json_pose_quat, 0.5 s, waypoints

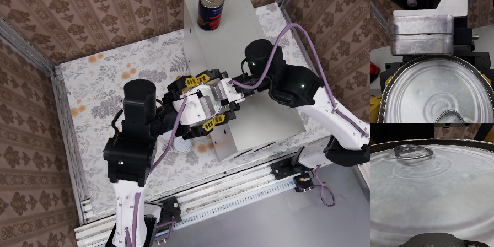R 254 49 421, 3 94 -35, 96 7 28, 85. L 239 54 469, 20 -90 -40, -96 -8 -28, 85. Camera 76 153 1006, 23 -8 -97, -31 -95 0
{"right": {"position": [0.254, 0.049, 0.421], "rotation": [0.332, -0.498, -0.652, -0.466], "gripper": 0.085}, "left": {"position": [0.239, 0.054, 0.469], "rotation": [0.273, 0.562, -0.619, 0.475], "gripper": 0.085}}

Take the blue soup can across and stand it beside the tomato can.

{"right": {"position": [0.251, 0.049, 0.446], "rotation": [0.334, -0.461, -0.649, -0.505], "gripper": 0.044}, "left": {"position": [0.225, 0.104, 0.431], "rotation": [0.299, 0.594, -0.617, 0.421], "gripper": 0.093}}
